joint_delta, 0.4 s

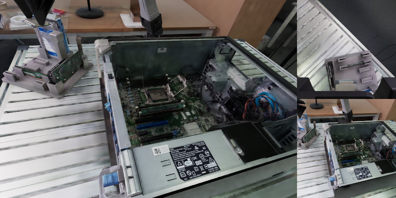R joints -33 114 117 -67 -5 -21, 366 -243 211, 41 -18 -89, -22 -97 10, 39. Camera 723 143 398, -69 -11 -71, -27 96 11

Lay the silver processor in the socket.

R582435437501561660494
